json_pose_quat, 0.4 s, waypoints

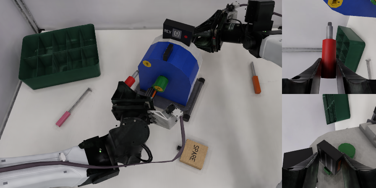R 494 -108 203, 40 88 -26, -11 -23 -97, 38. L 290 86 223, 99 -7 -12, -13 -15 -98, 22. Camera -3 6 703, 50 7 -86, 4 -100 -5
{"right": {"position": [0.494, -0.108, 0.203], "rotation": [0.597, -0.775, 0.167, -0.127], "gripper": 0.038}, "left": {"position": [0.290, 0.086, 0.223], "rotation": [0.412, -0.554, 0.503, -0.520], "gripper": 0.022}}

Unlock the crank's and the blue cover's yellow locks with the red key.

{"right": {"position": [0.485, -0.126, 0.177], "rotation": [0.594, -0.778, 0.163, -0.125], "gripper": 0.004}, "left": {"position": [0.292, 0.066, 0.222], "rotation": [0.485, -0.525, 0.477, -0.512], "gripper": 0.000}}
